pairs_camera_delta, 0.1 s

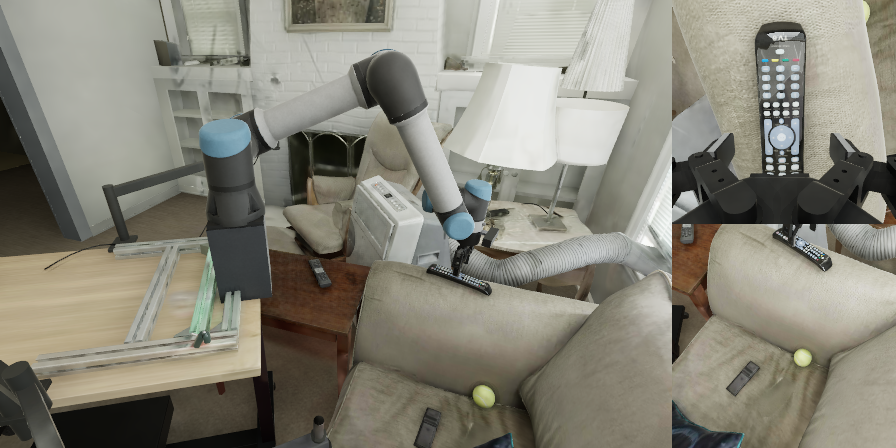R 416 147 1155, -1 88 48, -59 38 -71, 85. Camera 866, 0 -88 -48

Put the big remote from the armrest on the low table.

position x=+2 y=+17 z=+8 rotation rx=-0.3 ry=-0.9 rz=+0.0
